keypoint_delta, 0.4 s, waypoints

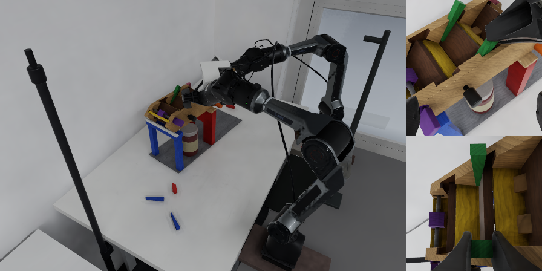R -13 513 872, -84 53 -6, 44 74 51, 14. L -8 471 757, -30 62 73, 95 9 31, 88. Camera 775, 0 63 78, 100 0 0

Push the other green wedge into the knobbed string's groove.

R499501499506510507494490493 L500500500504500501496499499
